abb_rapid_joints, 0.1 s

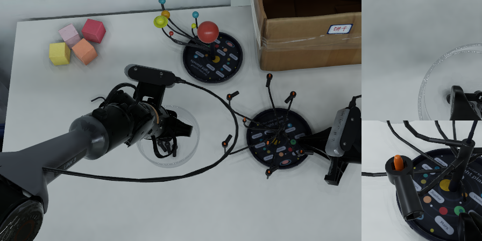R joints -6 130 -48 -83 -58 14, 355 -159 16, 31 79 -52, 93 -36 0, 0. L joints -28 113 -65 15 25 -27, 383 111 58, 36 -8 -93, -26 -97 -1, 24. Camera 20 -23 884, 40 11 -91, 2 -99 -11
T_ROB_R: MoveAbsJ [-6.3,129.9,-48.0,-83.5,-57.6,13.5], vmax, fine, tool0;
T_ROB_R: g_MoveTo 0.0;
T_ROB_L: MoveAbsJ [-28.2,112.6,-64.7,15.1,25.0,-27.2], vmax, fine, tool0;
T_ROB_L: g_MoveTo 24.0;

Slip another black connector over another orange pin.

T_ROB_R: MoveAbsJ [-6.4,130.1,-47.9,-84.1,-56.5,14.0], vmax, fine, tool0;
T_ROB_L: MoveAbsJ [-32.4,109.3,-73.4,6.7,35.2,-8.6], vmax, fine, tool0;
T_ROB_L: g_MoveTo 0.0;
